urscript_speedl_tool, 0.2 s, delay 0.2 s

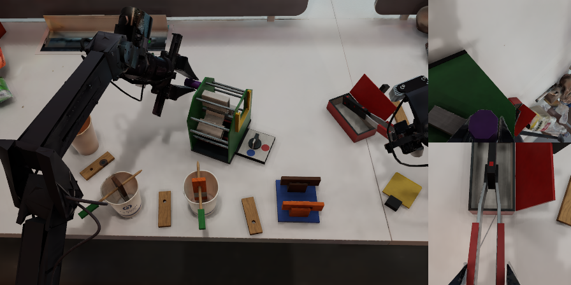R 355 613 436, -21 83 52, 92 -1 39, 26. L -69 584 566, 60 72 35, 31 -61 73, 18. Camera 711, -3 82 57, 100 4 0

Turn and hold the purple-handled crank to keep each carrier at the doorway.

speedl(in_tool([-0.010, 0.001, 0.017, 0.00, 0.00, 0.00]), a=5) # right
rq_move(217) # right
speedl(in_tool([0.000, 0.000, 0.000, 0.00, 0.00, 0.00]), a=5) # left
rq_move(238) # left
